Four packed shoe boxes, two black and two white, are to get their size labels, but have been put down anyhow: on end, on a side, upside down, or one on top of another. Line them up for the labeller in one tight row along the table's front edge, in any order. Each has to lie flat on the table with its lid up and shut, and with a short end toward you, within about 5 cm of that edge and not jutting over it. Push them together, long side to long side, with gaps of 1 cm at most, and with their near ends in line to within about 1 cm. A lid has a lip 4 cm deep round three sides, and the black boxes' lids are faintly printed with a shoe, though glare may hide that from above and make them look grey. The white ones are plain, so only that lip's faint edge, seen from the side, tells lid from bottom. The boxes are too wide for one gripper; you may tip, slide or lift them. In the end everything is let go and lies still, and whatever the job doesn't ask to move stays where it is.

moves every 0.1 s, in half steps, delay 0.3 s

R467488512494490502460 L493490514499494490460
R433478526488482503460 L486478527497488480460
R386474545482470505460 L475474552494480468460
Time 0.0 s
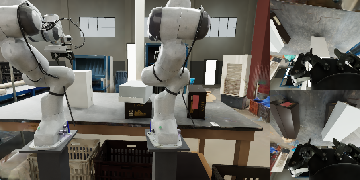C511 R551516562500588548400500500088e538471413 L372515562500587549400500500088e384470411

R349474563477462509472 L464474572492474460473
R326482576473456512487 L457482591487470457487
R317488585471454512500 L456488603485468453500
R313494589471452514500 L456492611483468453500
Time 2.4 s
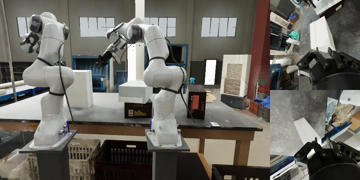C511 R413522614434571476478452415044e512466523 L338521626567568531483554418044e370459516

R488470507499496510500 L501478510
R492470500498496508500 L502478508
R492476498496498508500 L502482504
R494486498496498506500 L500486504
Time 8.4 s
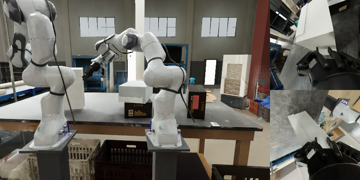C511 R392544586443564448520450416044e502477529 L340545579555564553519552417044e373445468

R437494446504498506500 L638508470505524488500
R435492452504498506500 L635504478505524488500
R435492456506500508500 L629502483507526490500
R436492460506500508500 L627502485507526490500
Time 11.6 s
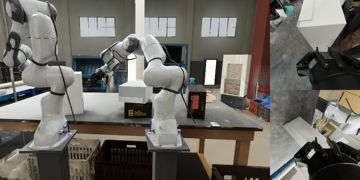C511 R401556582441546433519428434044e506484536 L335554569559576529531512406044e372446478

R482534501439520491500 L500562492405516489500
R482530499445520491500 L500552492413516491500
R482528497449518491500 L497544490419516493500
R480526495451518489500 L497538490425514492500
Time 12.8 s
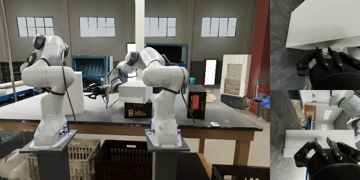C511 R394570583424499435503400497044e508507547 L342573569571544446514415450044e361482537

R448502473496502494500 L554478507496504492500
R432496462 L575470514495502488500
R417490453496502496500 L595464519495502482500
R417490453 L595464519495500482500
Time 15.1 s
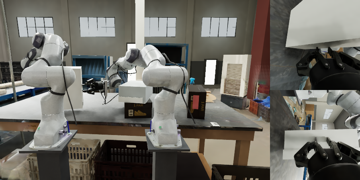C511 R390559584423502436504400493044e507502545 L339562572568549445516417447044e361479534

R366494466574494502500 L547476513565520486500
R366502470574496500500 L553486515565520484500
R370510471574498498500 L559496517567520482500
R372514475576500496500 L565502518567522480500
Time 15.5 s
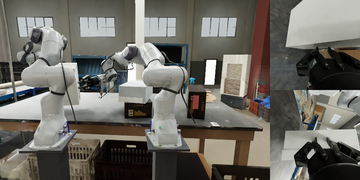C511 R381555584424518437507407465044e503498542 L329559577560567457515437424044e362471528

R377520479576502494500 L571510520569522476500
R381520483576502492500 L577514520569522474500
R381524485575506488500 L579522517568524472500
R383526487575508488500 L579528517568526472500
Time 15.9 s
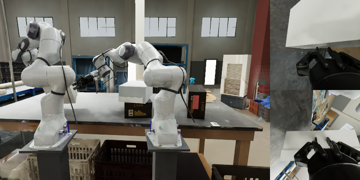C511 R371560584427540445507424435044e496496537 L318563582553582477511467406044e362465522

R383530489575512486500 L579538517568528470500
R383532491575514484500 L579548517568530470500
R384534497571516486500 L583556515562532468500
R384534501568518490500 L585564513558532471500
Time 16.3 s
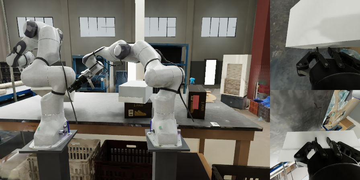C511 R360570585433566466501455411044e486494528 L307572588551586506503506400044e358465519

R390530504558518495500 L589564511546530471500
R394530506550516499500 L593562509539528474500
R404520510540514506500 L603554506529528474500
R409508513533512510500 L605546506523526475500
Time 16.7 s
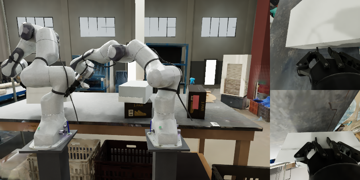C511 R353581584441580488495481402044e478495520 L300582591554580527497533406044e352468519

R415490513527510514500 L612530504515524477500
R419474513521508515500 L616518499509522477500
R422460510517506517500 L616506495505520478500
R426452510517506517500 L616500491503518478500
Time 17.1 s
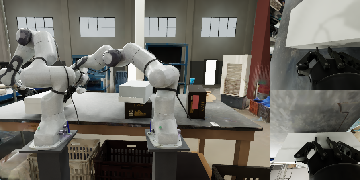C511 R350593584447585501491496400044e472502515 L296594593556575536493547412044e346475522

R428450506515506517500 L616498489503518480500
R432450506515506517500 L613500487503518480500
R434452504515506515500 L613502487503518480500
R434454504515506515500 L611504486501516480500
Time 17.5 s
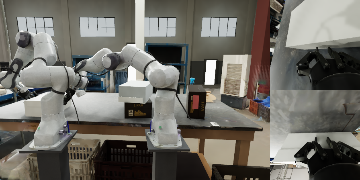C511 R349598585448585504491499400044e471506515 L296597595556574537492549413044e344478524

R434456504515506515500 L609506486501516480500
R436456504515506515500 L607506486501516482500
R436460504513506515500 L605508486501516482500
R438466504513506515500 L607510484501518482500
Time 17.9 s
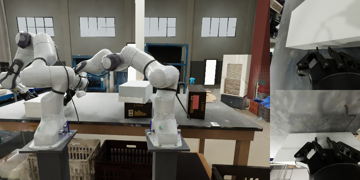C511 R349600585448585504491499400044e470507515 L296599595556574537492549413044e344479524

R440466503513506513500 L607506484501518482500
R440464503513506513500 L607506484501518482500
R440466503513506513500 L607506484501518482500
R440466503513506513500 L607506484501518482500
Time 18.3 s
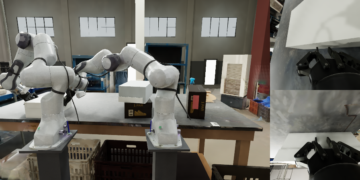C511 R349600585448585504491499400044e470508516 L296600595556574537492549413044e343480524

R440466503513506513500 L607506484501518482500
R440464503513506513500 L607506484501518482500
R440464503513506513500 L607506484501518482500
R440466503513506513500 L607506484501518482500
R462476502509504510500 L572504490501512488500
R482488501504502504500 L534502494500506494500
R498494500502500502500 L510502497500502496500
R514500499500500500500 L488500501500500500500
R530500496 L472500504
R546500495 L460500504
R546480493 L466486504
R541456488 L476472501
R533430484 L488454501
R527414482504496498500 L496440498
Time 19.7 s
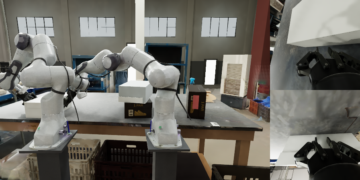C511 R352603586448585504489497401044e472506516 L290600595556574538494550414044e341481524

R527402482504496498500 L500422494
R529396482502496496500 L503406486496506502500
R531378482502496496500 L503380482494506502500
R535362484502496494500 L505360478494504502500
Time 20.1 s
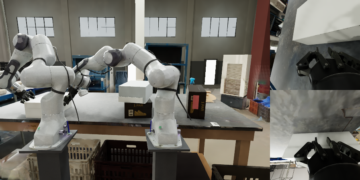C511 R353593586447584504489498401044e474499516 L287593598556572540495551414044e340481523

R585364485488522495500 L557370477496508500500
R633374486476546495500 L609390476498512498500
R681394482464566498500 L661422475498516496500
R711406474458574500500 L697444475498516494500
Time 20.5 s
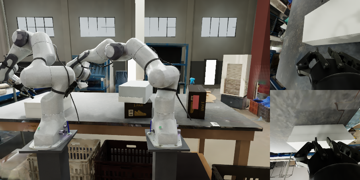C511 R353578585445583503489496401044e477490514 L286578599557572540495552414044e342476520

R724416467454578503500 L713458474498516494500
R728420463454580505500 L713464470500516496500
R728426461454580507500 L708466466500514498500
R724428459454580507500 L704466462500514498500
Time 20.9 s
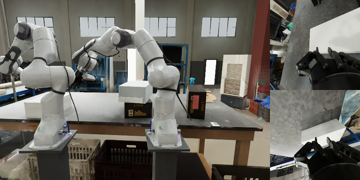C511 R375560587445583505456476414044e491469508 L308564600563568537492553416044e352464513

R722432459454580509500 L702466462502514498500
R718434459453580511500 L700468462504514498500
R716436457453580513500 L698470466504512498500
R714438456451578513500 L699470470506510496500
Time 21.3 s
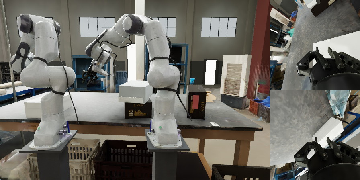C511 R404550586444583507427456447044e509454499 L336558600569565533488555417044e363454505

R712440454449576515500 L699472470506510496500
R710442454449576515500 L699472470506510496500
R710446454449576515500 L695474469506510496500
R708450454451576513500 L693476469508508496500
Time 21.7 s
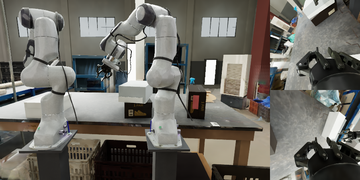C511 R429542585443582510418444487044e526446489 L360554599573561530486557419044e371449497

R708456454451574513500 L690478467508508498500
R706462454451574513500 L688480467508508498500
R704468454451572513500 L688482465506510498500
R702474456449572513500 L684482465506510496500
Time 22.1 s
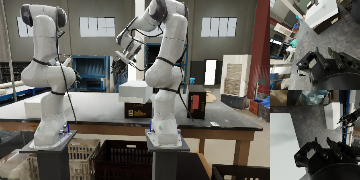C511 R458534584440580512428441536044e542444475 L389549600578556528484560422044e378446490

R700482458449572513500 L682486467508510496500
R696488461449574515500 L678488468508508498500
R692504461449572515500 L676492468508508498500
R690518461447572515500 L676494468510510497500
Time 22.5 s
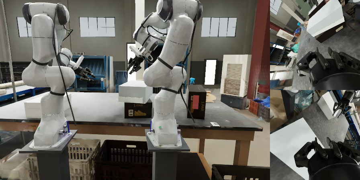C511 R492527582439578514458453578044e550446460 L421544600583550525484564425044e384445485

R670546464449568513500 L664498468510510497500
R652566467449564513500 L655504473510510499500
R607590472455554511500 L631516480512508501500
R571610480456546509500 L613528487512508501500
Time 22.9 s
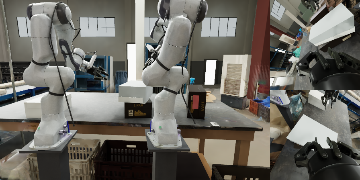C511 R518527580437576516491472596044e551447454 L446541599586545523485566427044e388445485

R535592486468530504500 L570532492510506503500
R514564493480518501500 L536532494508506506500
R502534498490510499500 L510526495506504506500
R498516498496506500500 L500520494506502506500
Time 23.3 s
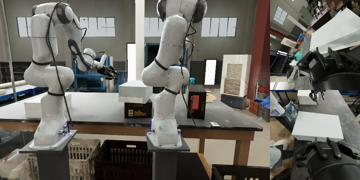C511 R535537577436575518520493598044e550447455 L467539596589541522485569429044e391445486

R498506498 L499516490506502508500
R496506498 L499516488506502508500
R496506496 L499514488506502506500
R496506496 L501514486504502504500
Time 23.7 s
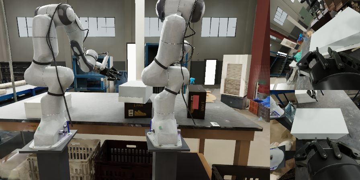C511 R537542577437576516524499597044e549446459 L470541597589541521485569429044e392446489

R496504496 L499510488
R496502496 L498506492
R496498498 L498500496
R496496498 L498496498
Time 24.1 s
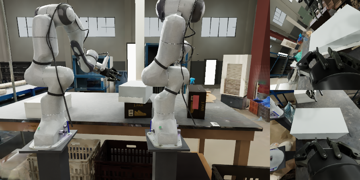C511 R537543577437576517526500597044e549446459 L470543596588542521482571432044e392446489

R496496498 L498494500
R496496498 L498494498
R498496498 L498494498
R498496498 L498496498
R500496498 L500496498
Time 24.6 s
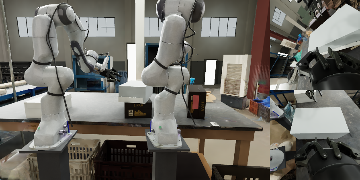C511 R536543577437576517526500597044e549446459 L470544596588542521482571432044e392446489

R500496498 L500496498
R500496498 L500496498
hold
hold
hold
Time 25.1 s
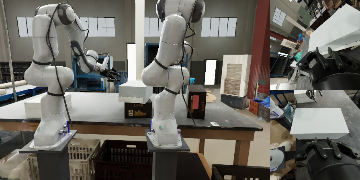C511 R536543577437576517526500597044e550446459 L469543596588542521483571432044e392446489

hold
hold
hold
R494534502 L510532497
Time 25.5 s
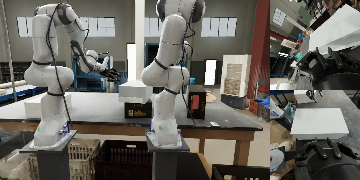C511 R536542576437575517526499597044e550446458 L469543596588542521482571432044e392446489

R484566505 L520566493
R476594505 L528594492
R473612510 L534616496
R477608513 L536610502
R483598519498494496500 L537596508
R485574525498494496500 L537566516
